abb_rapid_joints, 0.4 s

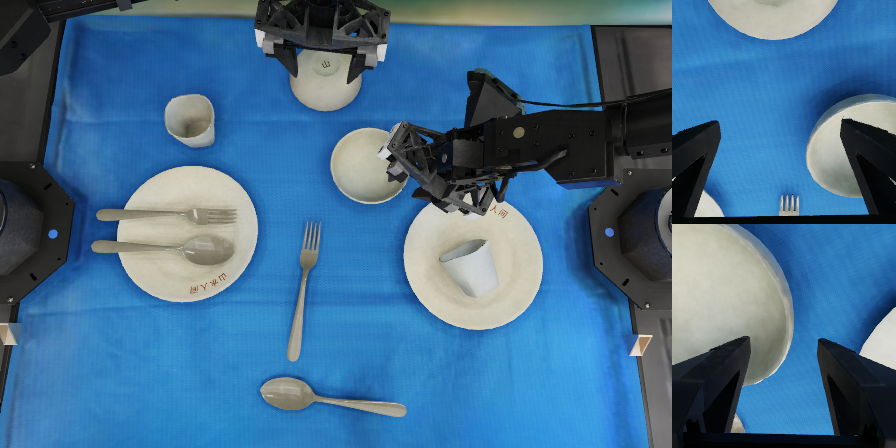R joints -8 5 38 -9 31 119, 74 -107 64, 14 26 -96, -47 -83 -30, 36. L joints 25 30 -21 -1 81 -59, 206 15 136, 0 0 -100, -11 -99 0, 66. Camera -137 6 678, 24 -2 -97, 1 -100 2
T_ROB_R: MoveAbsJ [-8.0,4.9,37.7,-9.1,31.1,118.5], vmax, fine, tool0;
T_ROB_R: g_MoveTo 36.3;
T_ROB_L: MoveAbsJ [25.2,30.3,-21.3,-1.0,80.7,-58.6], vmax, fine, tool0;
T_ROB_L: g_MoveTo 66.3;

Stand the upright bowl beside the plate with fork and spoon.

T_ROB_R: MoveAbsJ [-8.3,9.1,38.0,-10.7,26.8,120.6], vmax, fine, tool0;
T_ROB_R: g_MoveTo 27.0;
T_ROB_L: g_MoveTo 66.6;
